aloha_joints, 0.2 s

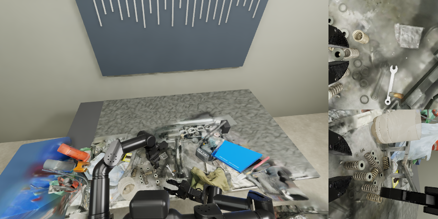R joints -44 -87 94 -140 -44 -7 -6, 285 -80 76, 46 79 -40, 87 -50 0, 37. L joints 68 175 63 -71 142 72 26, 427 2 92, -1 0 -100, -77 -64 1, 23. Camera -83 -59 1214, 70 -3 -71, -6 -100 -2
[1.191, 3.060, 1.102, -1.238, 2.478, 1.250, 0.448, 0.22, -0.766, -1.521, 1.640, -2.439, -0.770, -0.121, -0.100, 0.36]

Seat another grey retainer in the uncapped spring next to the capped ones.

[1.187, 3.058, 1.098, -1.240, 2.478, 1.244, 0.448, 0.13, -0.766, -1.521, 1.640, -2.439, -0.770, -0.121, -0.100, 0.36]
